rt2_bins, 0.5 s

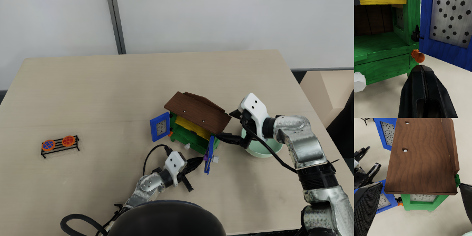R 387 -147 182, 48 72 -51, 83 -56 0, 81. L 355 -89 56, 50 -87 0, -87 -50 1, 0. Camera 19 2 671, 63 -3 -78, -2 -100 2

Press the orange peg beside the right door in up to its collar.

0 128 128 128 128 128 128 0 130 127 128 128 128 128 255
